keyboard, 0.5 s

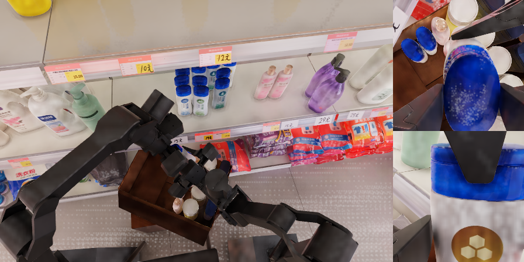R -52 672 250, -68 20 70, 65 -29 71, 52. L -71 628 250, 34 93 11, 59 -13 -80, 30. Camera 781, 1 89 45, 100 -1 0

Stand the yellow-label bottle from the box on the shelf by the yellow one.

R> w1 x12 L> z19
